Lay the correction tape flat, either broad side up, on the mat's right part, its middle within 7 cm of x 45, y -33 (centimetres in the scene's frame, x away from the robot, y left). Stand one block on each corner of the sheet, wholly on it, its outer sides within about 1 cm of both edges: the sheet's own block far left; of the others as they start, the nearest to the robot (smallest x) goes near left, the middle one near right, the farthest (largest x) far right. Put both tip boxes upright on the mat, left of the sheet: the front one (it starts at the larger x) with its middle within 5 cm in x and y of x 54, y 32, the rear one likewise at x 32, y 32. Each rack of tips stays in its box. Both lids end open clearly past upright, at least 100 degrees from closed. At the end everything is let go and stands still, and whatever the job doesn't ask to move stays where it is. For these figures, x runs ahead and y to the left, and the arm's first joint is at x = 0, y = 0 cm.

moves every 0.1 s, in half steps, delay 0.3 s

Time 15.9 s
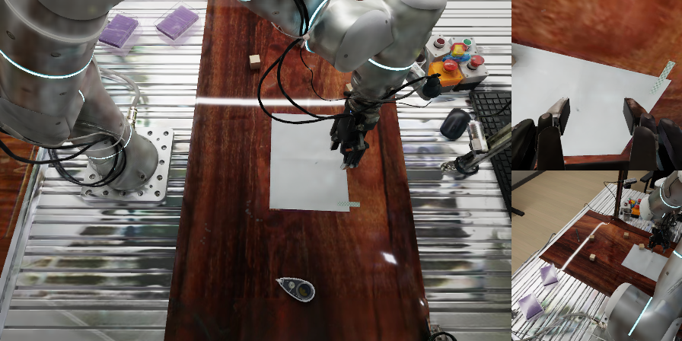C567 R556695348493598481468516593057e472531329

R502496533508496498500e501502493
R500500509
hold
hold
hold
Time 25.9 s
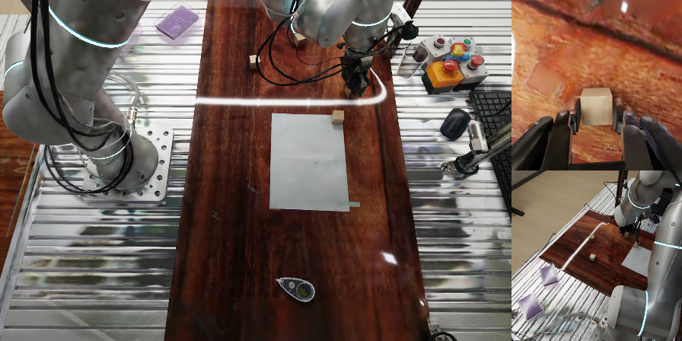C567 R573703404516599505467500595031e481538354

R501464502500500500471
R505458504
R501452486
R497450470
R498466476
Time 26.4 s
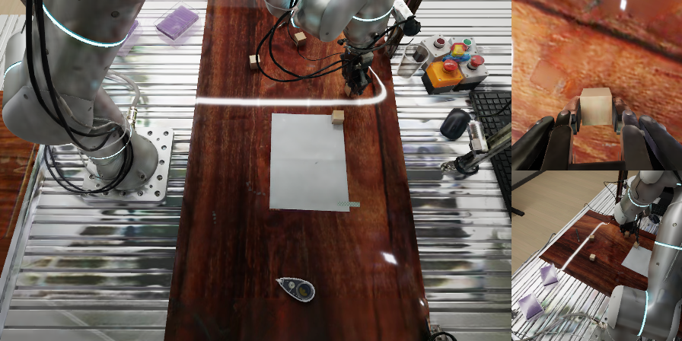C567 R572700404515599504468501595030e479536353

R500484491
R496496505
R496498505
R499496503
hold
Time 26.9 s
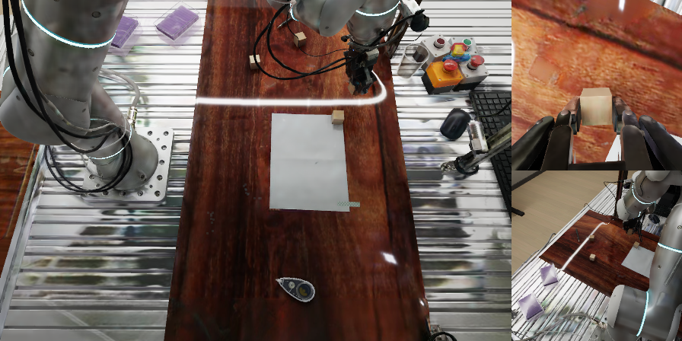C567 R572693399516599505468501595030e475532348

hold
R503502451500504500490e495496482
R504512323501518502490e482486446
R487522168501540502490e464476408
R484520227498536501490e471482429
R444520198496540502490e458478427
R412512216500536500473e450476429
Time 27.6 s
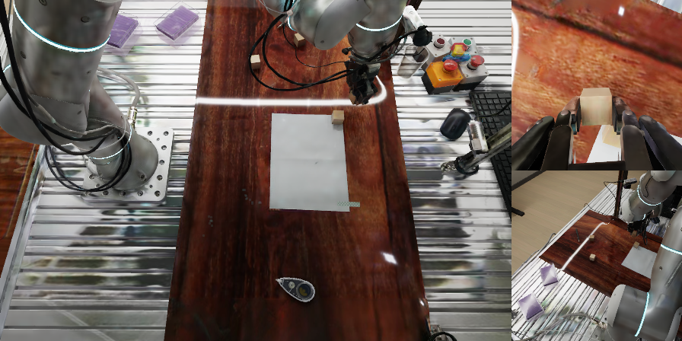C567 R572693383517598506472499596030e473531343

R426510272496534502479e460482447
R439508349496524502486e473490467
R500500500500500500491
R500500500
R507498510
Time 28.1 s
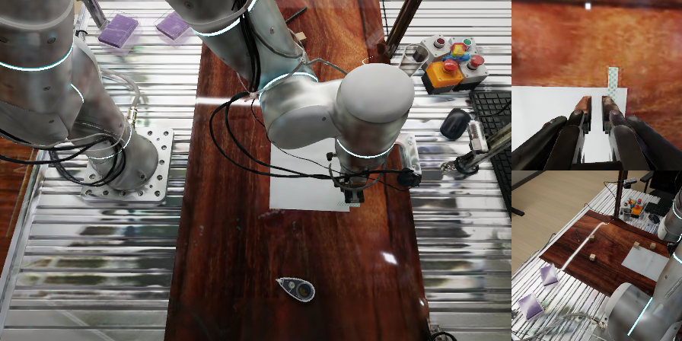C567 R560697320517599500501500600005e465526328

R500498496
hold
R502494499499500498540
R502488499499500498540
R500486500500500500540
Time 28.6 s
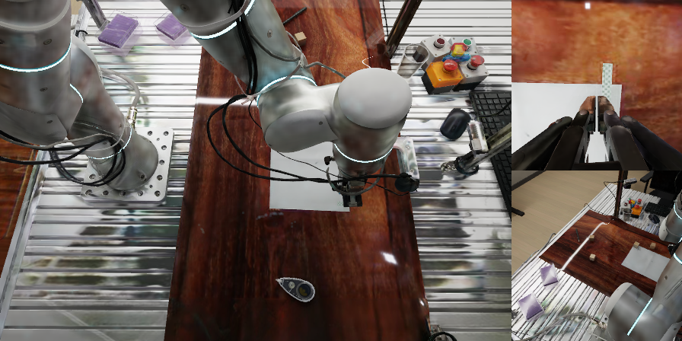C567 R559697319517599500501500600001e464526327

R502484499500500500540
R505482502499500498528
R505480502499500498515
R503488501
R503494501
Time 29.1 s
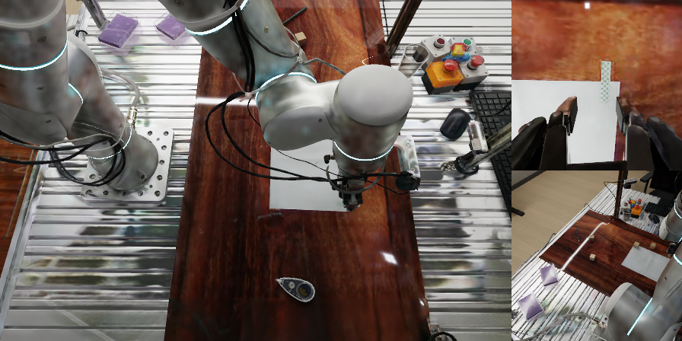C567 R559695319517599500501500600048e462525327

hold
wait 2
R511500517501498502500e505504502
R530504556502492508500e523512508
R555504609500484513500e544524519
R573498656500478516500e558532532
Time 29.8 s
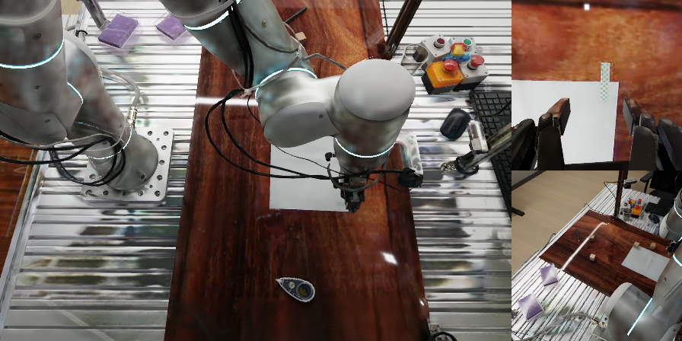C567 R559693319517599499501501600056e462525328

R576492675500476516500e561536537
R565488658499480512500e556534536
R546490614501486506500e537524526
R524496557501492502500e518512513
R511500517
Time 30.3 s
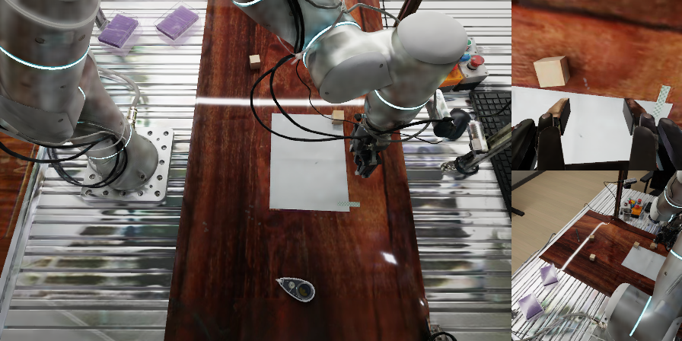C567 R568694345502600499488501599056e470529332

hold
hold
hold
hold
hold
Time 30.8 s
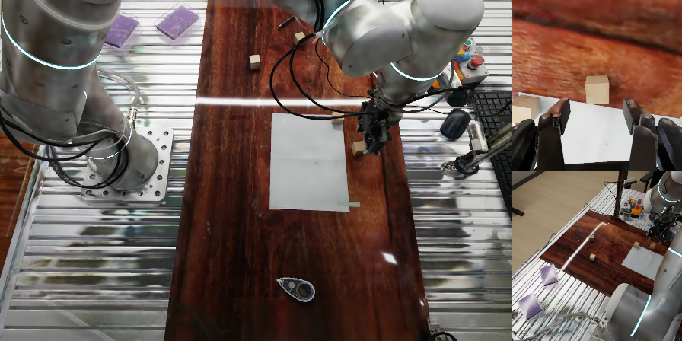C567 R572693355500600500483500599056e475532335

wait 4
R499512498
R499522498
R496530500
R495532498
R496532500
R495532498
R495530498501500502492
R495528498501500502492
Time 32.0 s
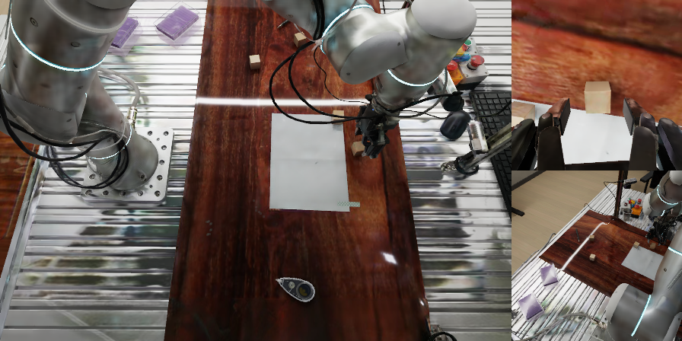C567 R573698355501600500483500599056e477534335

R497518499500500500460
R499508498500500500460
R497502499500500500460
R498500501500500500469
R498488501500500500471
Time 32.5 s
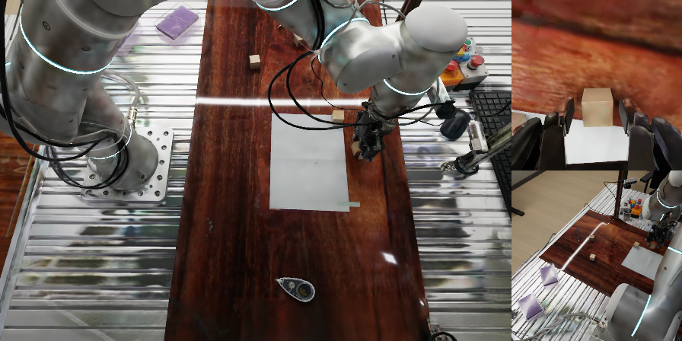C567 R573703355500600500483500599040e480537336

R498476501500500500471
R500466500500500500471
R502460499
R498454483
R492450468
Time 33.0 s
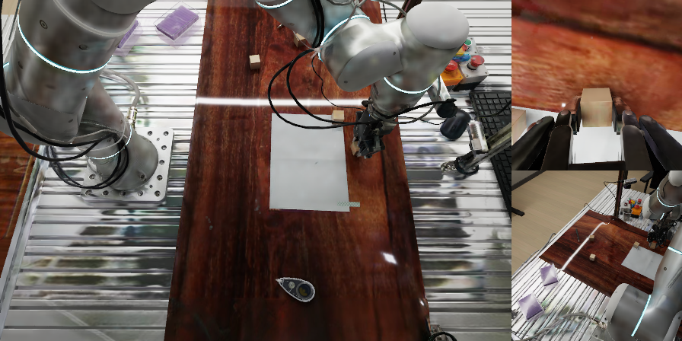C567 R572701355499600499483501599030e479536336

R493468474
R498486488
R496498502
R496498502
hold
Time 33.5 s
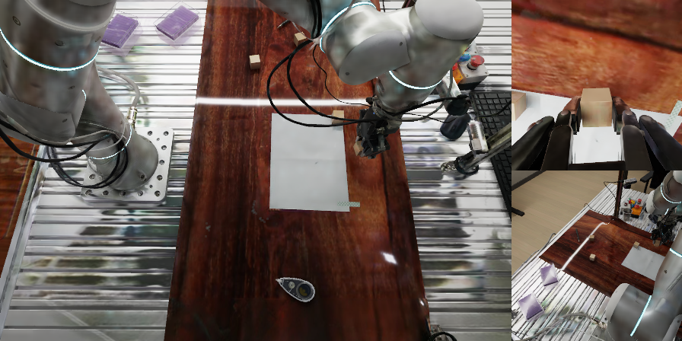C567 R571693350500600499484501599030e473531333

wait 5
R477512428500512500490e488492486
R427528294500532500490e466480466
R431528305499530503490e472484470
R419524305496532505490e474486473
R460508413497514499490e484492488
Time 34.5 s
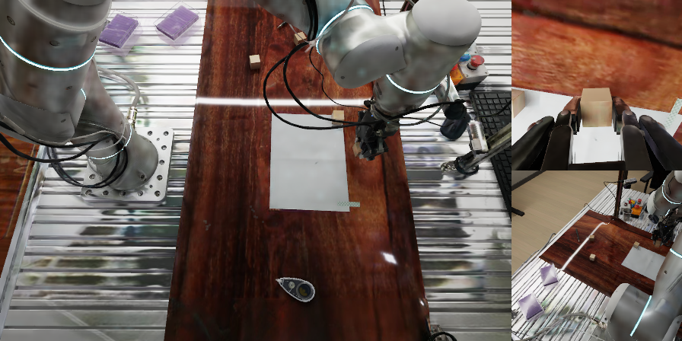C567 R569694345501600501486499599030e472531332

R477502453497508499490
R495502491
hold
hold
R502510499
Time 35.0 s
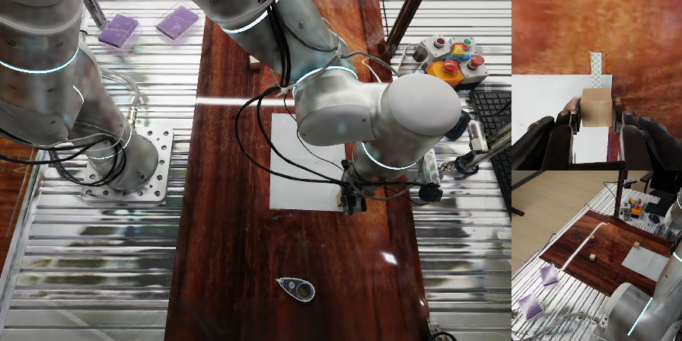C567 R557697316500600500503500600030e467528327

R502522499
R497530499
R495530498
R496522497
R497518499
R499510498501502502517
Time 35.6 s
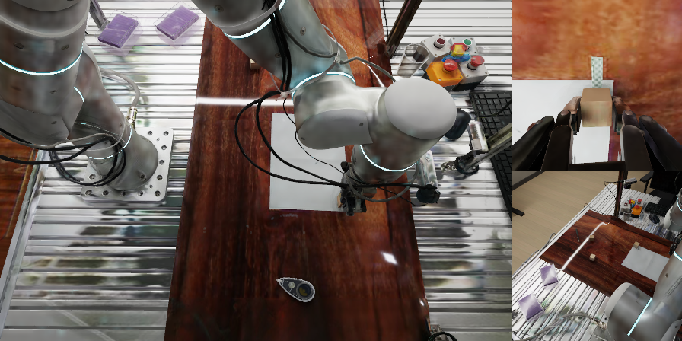C567 R558701316501600500502500600030e469529327

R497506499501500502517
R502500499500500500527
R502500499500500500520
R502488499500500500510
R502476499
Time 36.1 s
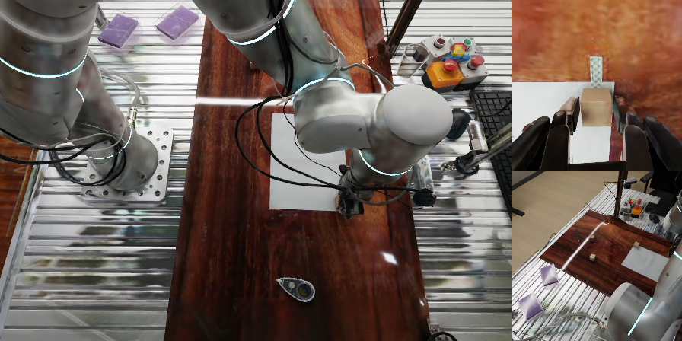C567 R557703316500600500503500600042e471531327

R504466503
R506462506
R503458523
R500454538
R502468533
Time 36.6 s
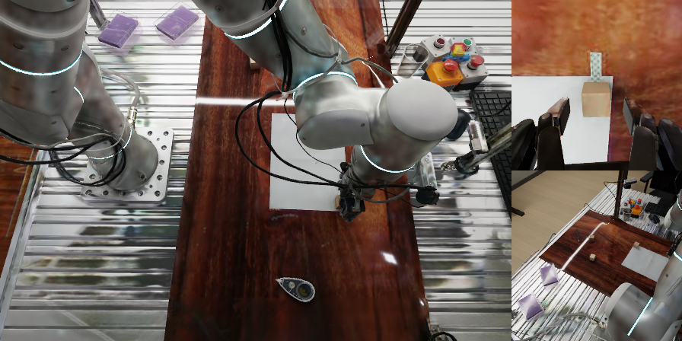C567 R556699316499600500503500600057e469529327

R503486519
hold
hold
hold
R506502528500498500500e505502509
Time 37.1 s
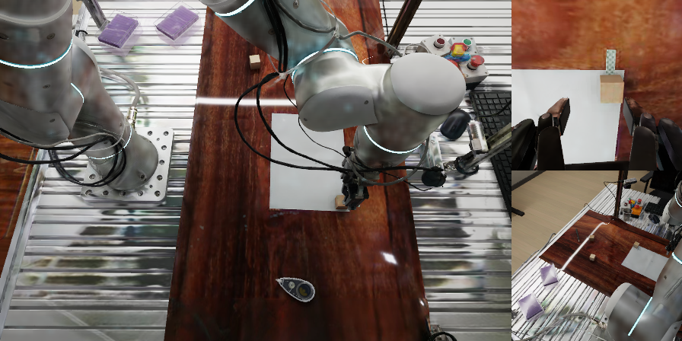C567 R557693321500600500502500600057e464526329

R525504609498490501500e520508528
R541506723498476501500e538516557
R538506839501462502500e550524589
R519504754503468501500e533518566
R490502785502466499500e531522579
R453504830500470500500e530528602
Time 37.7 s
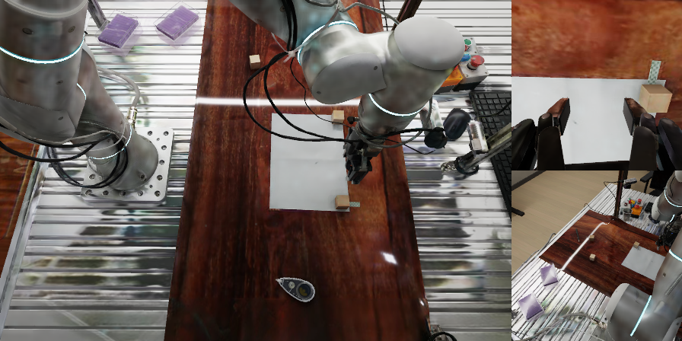C567 R561693345499600498497502600057e468527335

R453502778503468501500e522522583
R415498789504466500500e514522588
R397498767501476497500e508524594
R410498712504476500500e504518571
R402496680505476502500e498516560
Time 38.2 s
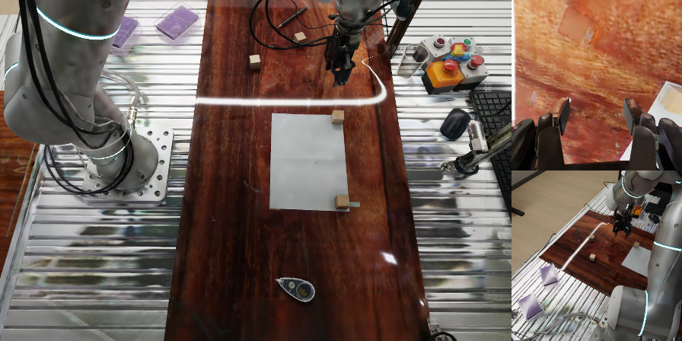C567 R556694412499600499474501597057e475532355

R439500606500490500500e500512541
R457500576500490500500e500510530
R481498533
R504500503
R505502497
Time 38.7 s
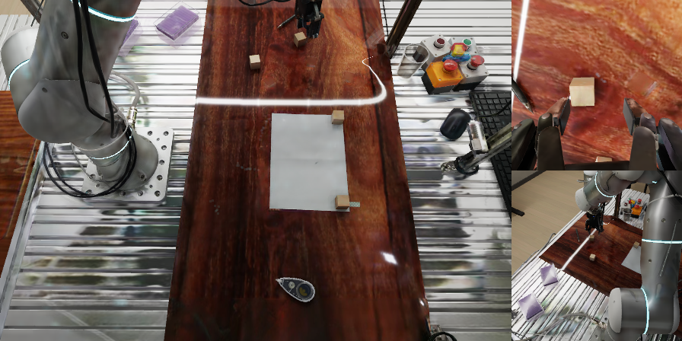C567 R535693454500600500460500592057e475536369

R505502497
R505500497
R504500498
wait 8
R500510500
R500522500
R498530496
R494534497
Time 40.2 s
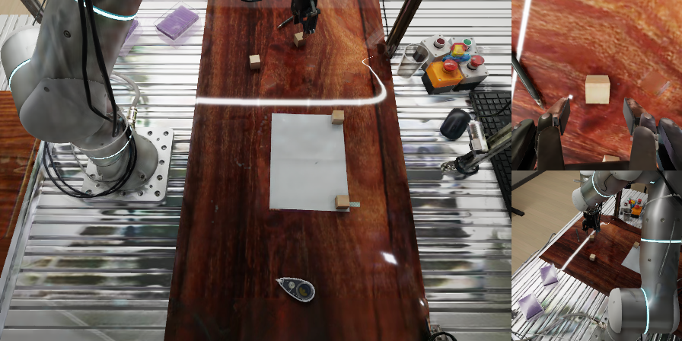C567 R536693454500600500460500592057e475537370

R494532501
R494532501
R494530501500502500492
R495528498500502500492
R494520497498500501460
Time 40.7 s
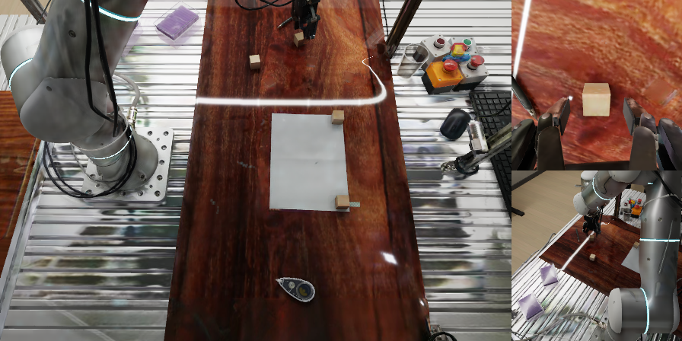C567 R537699454500600500459500591057e477539372

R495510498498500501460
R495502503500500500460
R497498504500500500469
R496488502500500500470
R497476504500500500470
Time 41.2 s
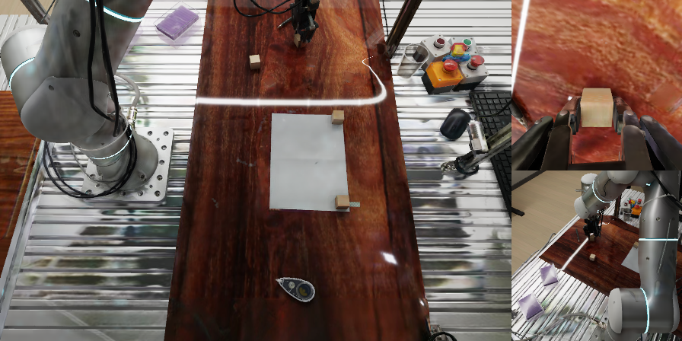C567 R536703454500600500460500592031e479541373

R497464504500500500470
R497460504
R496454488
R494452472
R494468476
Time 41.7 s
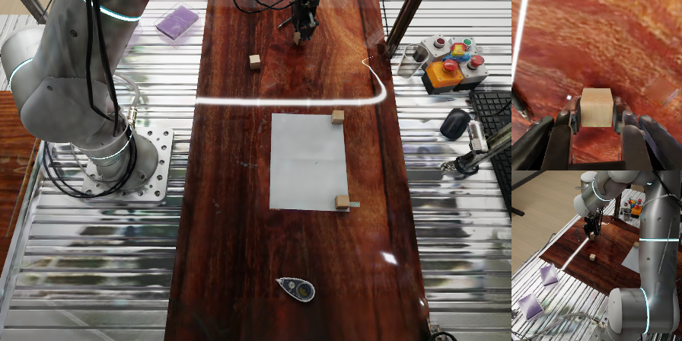C567 R536700453500600499460501592030e477539372

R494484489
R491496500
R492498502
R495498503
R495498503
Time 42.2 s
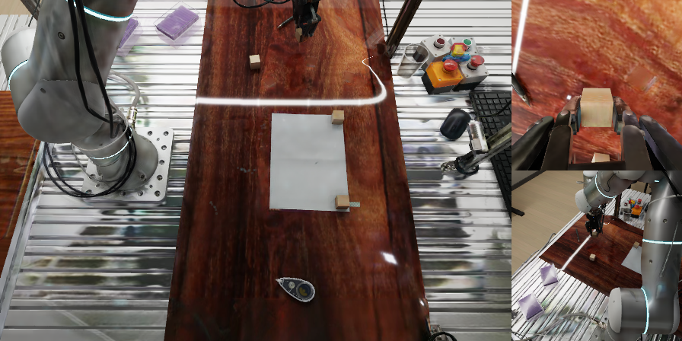C567 R536693449500600499460501592030e474535368

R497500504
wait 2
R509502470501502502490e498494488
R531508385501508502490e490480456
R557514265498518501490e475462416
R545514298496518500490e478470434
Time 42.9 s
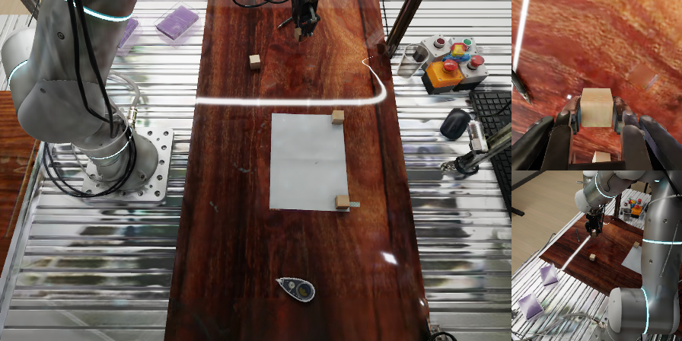C567 R535693449500600500459500591030e473534366

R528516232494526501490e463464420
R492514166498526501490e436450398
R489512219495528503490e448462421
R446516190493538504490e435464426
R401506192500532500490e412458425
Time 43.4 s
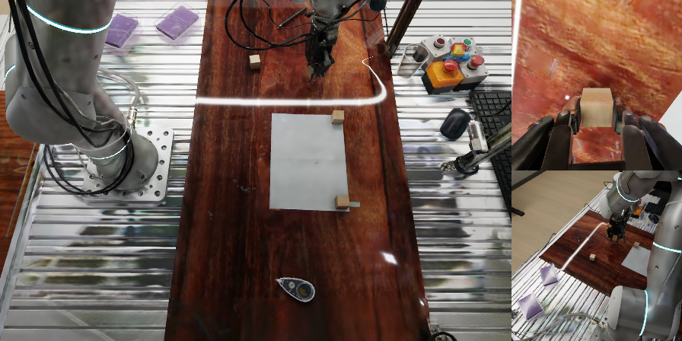C567 R543695406500600502467498594030e468528352

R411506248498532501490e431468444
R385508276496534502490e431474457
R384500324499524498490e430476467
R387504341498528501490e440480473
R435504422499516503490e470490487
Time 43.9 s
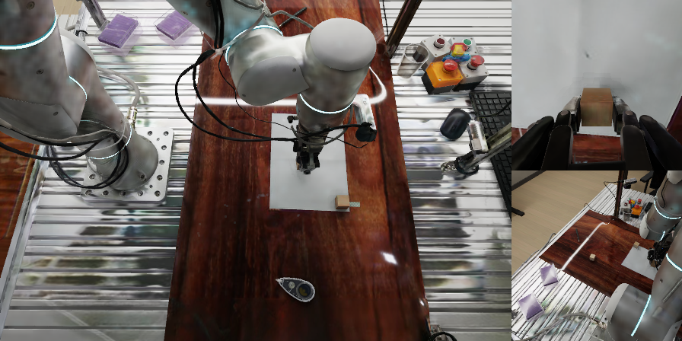C567 R530697340500600500491500600030e453519335

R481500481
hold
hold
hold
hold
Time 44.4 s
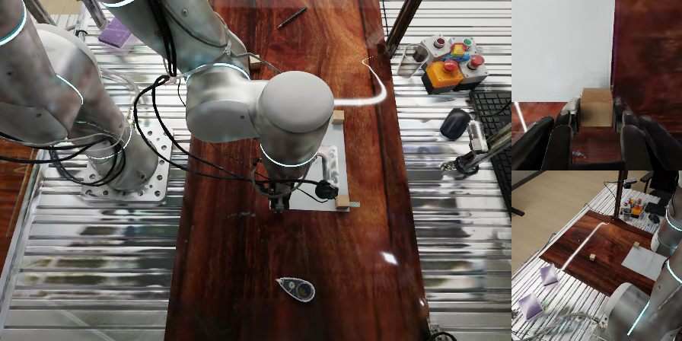C567 R515698317499600500503500600030e444516331

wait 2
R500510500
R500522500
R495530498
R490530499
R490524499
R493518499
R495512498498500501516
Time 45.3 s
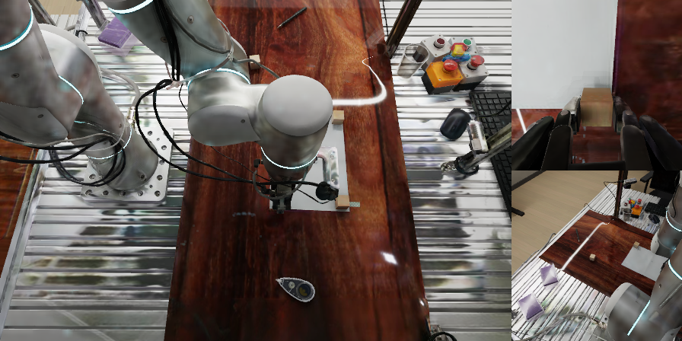C567 R516700317501600500503500600030e447517330

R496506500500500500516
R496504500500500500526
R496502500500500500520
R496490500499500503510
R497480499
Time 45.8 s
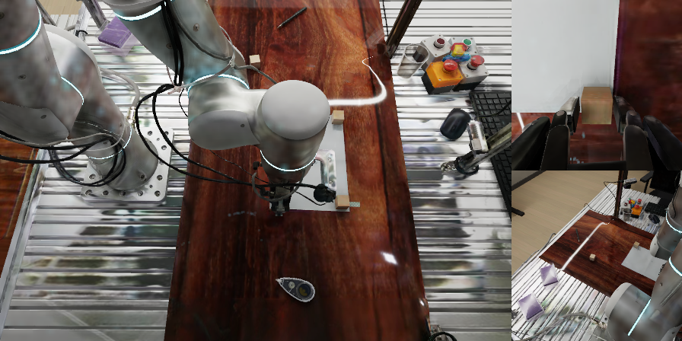C567 R515703317500600500503500600041e450518330

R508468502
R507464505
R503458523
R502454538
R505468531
